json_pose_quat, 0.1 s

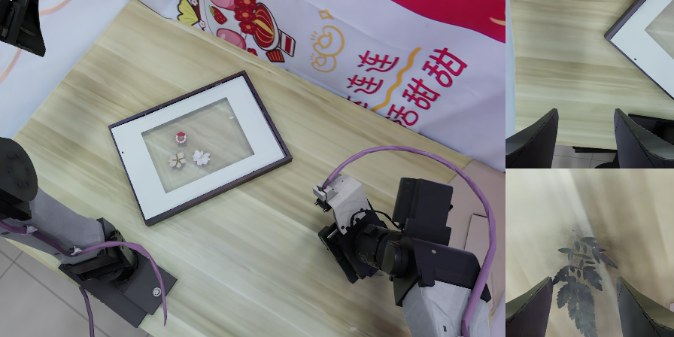R 248 -96 63, 9 45 -89, 96 -28 -5, 48. L 204 459 270, 36 5 -93, 18 -98 1, 42. Camera 103 2 699, 26 17 -95, 55 -83 0
{"right": {"position": [0.248, -0.096, 0.063], "rotation": [0.161, -0.781, -0.577, -0.176], "gripper": 0.048}, "left": {"position": [0.204, 0.459, 0.270], "rotation": [0.010, -0.979, -0.088, -0.183], "gripper": 0.042}}

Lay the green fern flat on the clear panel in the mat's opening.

{"right": {"position": [0.265, -0.060, 0.081], "rotation": [0.151, -0.785, -0.566, -0.200], "gripper": 0.004}}
